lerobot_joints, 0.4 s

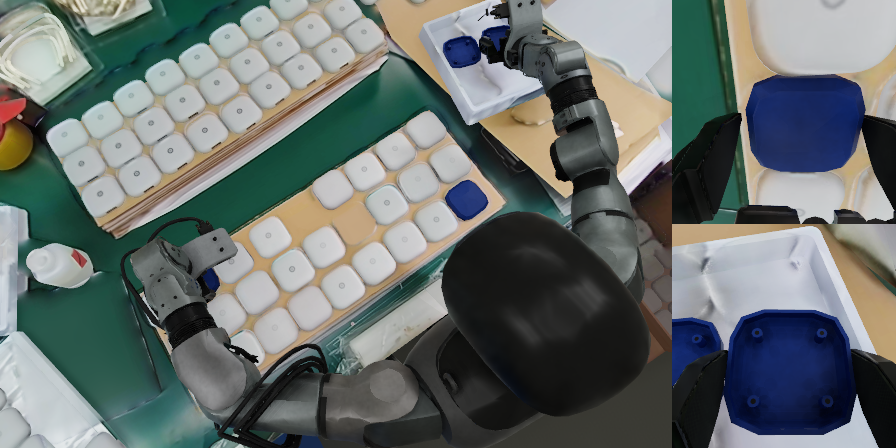R joints -70 -49 13 60 44 46 1, 425 -371 61, 67 -29 -68, -36 -93 5, 65. L joints -74 73 -66 37 -2 1 -78, 300 319 22, 0 -1 -100, -100 -9 0, 69. Camera 97 150 758, 23 -11 -97, -48 -88 -1
{"right_j1.pos": -70.1, "right_j2.pos": -49.2, "right_j3.pos": 12.8, "right_j4.pos": 59.8, "right_j5.pos": 44.4, "right_j6.pos": 45.6, "right_j7.pos": 0.7, "right_grip.pos": 79, "left_j1.pos": -73.6, "left_j2.pos": 72.6, "left_j3.pos": -65.9, "left_j4.pos": 37.1, "left_j5.pos": -2.4, "left_j6.pos": 1.5, "left_j7.pos": -78.2, "left_grip.pos": 84}

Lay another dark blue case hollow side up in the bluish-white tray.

{"right_j1.pos": -71.1, "right_j2.pos": -49.3, "right_j3.pos": 13.2, "right_j4.pos": 61.1, "right_j5.pos": 43.9, "right_j6.pos": 45.6, "right_j7.pos": 0.8, "right_grip.pos": 95, "left_j1.pos": -73.5, "left_j2.pos": 72.7, "left_j3.pos": -66.0, "left_j4.pos": 39.1, "left_j5.pos": -2.5, "left_j6.pos": 0.8, "left_j7.pos": -78.4, "left_grip.pos": 61}
